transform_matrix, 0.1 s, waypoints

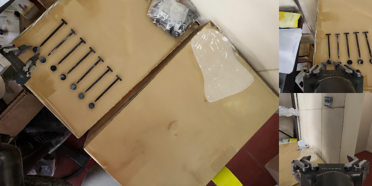R 420 -334 205, 93 27 -25, 27 -96 0, 102. L 657 318 19, 38 -26 -89, -70 -71 -10, 22. Camera 596 150 729, -5 -12 -99, 1 -99 12
right matrix: 0.245 0.273 0.930 0.420 0.065 -0.962 0.265 -0.334 0.967 -0.004 -0.254 0.205; gripper: 0.102
left matrix: 0.602 -0.701 0.381 0.657 -0.660 -0.706 -0.257 0.318 0.449 -0.097 -0.888 0.019; gripper: 0.022

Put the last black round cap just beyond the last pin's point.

left matrix: 0.602 -0.700 0.384 0.656 -0.658 -0.707 -0.259 0.319 0.453 -0.097 -0.886 0.041; gripper: 0.026
